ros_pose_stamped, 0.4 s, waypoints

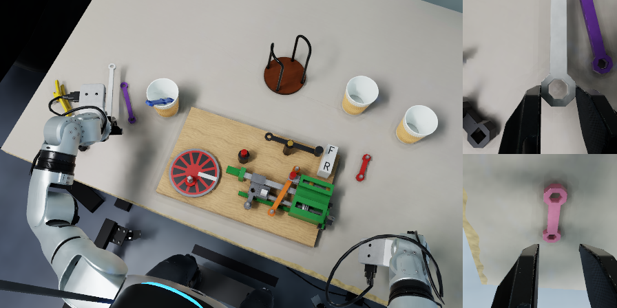R 281 -342 56, 9 -33 -94, 97 23 1, 26. L 289 368 51, 43 24 -87, 46 -89 -1, 23. Camera 61 -52 944, 30 14 -94, 43 -90 0
right_pose: {position: {x: 0.2812, y: -0.3415, z: 0.0560}, orientation: {x: 0.610, y: 0.772, z: -0.105, w: 0.141}}
right_gripper: {position: 0.0264}
left_pose: {position: {x: 0.2890, y: 0.3681, z: 0.0506}, orientation: {x: -0.940, y: -0.230, z: -0.244, w: 0.066}}
left_gripper: {position: 0.0234}

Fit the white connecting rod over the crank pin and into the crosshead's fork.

right_pose: {position: {x: 0.2813, y: -0.3415, z: 0.0560}, orientation: {x: 0.611, y: 0.772, z: -0.105, w: 0.141}}
right_gripper: {position: 0.0265}
left_pose: {position: {x: 0.2835, y: 0.3148, z: 0.1494}, orientation: {x: -0.965, y: 0.020, z: -0.261, w: -0.002}}
left_gripper: {position: 0.0000}
